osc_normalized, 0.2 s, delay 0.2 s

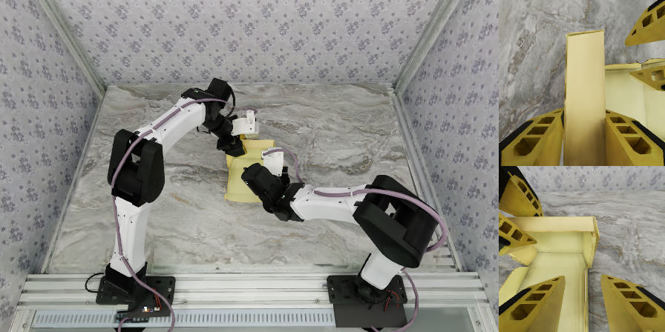R 328 -57 82, 83 1 -56, 1 -100 -1, 42. L 406 20 92, -2 -56 -83, -100 4 0, 36. Camera -112 -3 855, 50 1 -86, 0 -100 -1

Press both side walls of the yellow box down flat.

[0.008, -0.001, -0.004, -0.001, -0.016, 0.001, 0.07, 0.000, 0.000, 0.000, 0.000, 0.000, 0.000, 0.30]
